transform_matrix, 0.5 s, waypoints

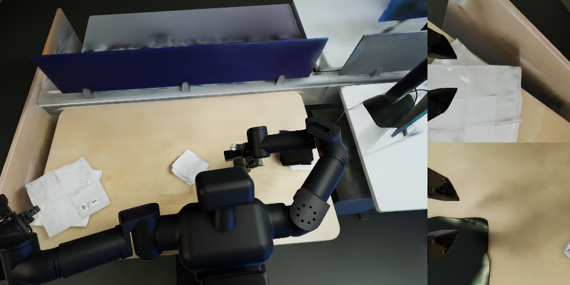R 367 -163 62, 1 4 -100, 100 7 1, 43. L 180 830 183, 45 35 -82, 54 -84 -6, 43. Camera -112 32 1289, 46 -3 -89, -8 -100 -1
right matrix: -0.074 0.997 0.007 0.367 0.997 0.074 0.037 -0.163 0.036 0.010 -0.999 0.062; gripper: 0.043
left matrix: 0.711 0.536 0.454 0.180 0.410 -0.842 0.352 0.830 0.571 -0.064 -0.818 0.183; gripper: 0.043

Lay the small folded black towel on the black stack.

right matrix: -0.116 0.993 0.000 0.374 0.993 0.116 0.000 -0.201 0.000 0.000 -1.000 0.040; gripper: 0.044
left matrix: 0.712 0.536 0.454 0.180 0.410 -0.842 0.351 0.830 0.570 -0.064 -0.819 0.183; gripper: 0.044
